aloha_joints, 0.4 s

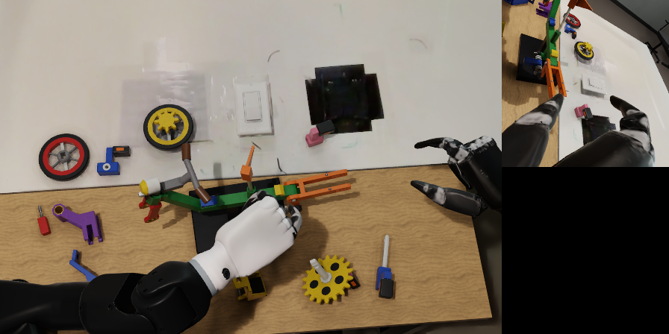R joints -36 -79 50 -17 18 -6 -27, 433 -265 266, 40 82 -41, 82 -13 56, 48, tips 16 81 171, 14 142 190, 6 91 124, -8 97 116, -31 110 118. L joints -63 29 -55 -35 66 5 -46, 388 -48 234, 61 -24 -76, 17 -90 41, 46, tips -13 90 164, -13 155 171, -3 110 116, 11 112 111, 35 114 109. Camera 139 15 1118, 35 -4 -94, -12 -99 0
[-1.108, 0.509, -0.953, -0.619, 1.159, 0.082, -0.796, 0.48, -0.013, 0.090, 0.164, -0.013, 0.155, 0.171, -0.003, 0.110, 0.116, 0.011, 0.112, 0.111, 0.035, 0.114, 0.109, -0.632, -1.384, 0.881, -0.295, 0.314, -0.109, -0.475, 0.49, 0.016, 0.081, 0.171, 0.014, 0.142, 0.190, 0.006, 0.091, 0.124, -0.008, 0.097, 0.116, -0.031, 0.110, 0.118]

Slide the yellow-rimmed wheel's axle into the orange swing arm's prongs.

[-1.057, 0.588, -0.700, -0.536, 0.922, 0.126, -0.715, 0.61, -0.013, 0.089, 0.164, -0.013, 0.156, 0.171, -0.003, 0.110, 0.116, 0.011, 0.112, 0.111, 0.035, 0.114, 0.109, -0.507, -1.375, 0.800, -0.477, 0.190, 0.095, -0.781, 0.56, 0.016, 0.082, 0.171, 0.014, 0.142, 0.190, 0.006, 0.091, 0.124, -0.008, 0.097, 0.116, -0.031, 0.110, 0.118]
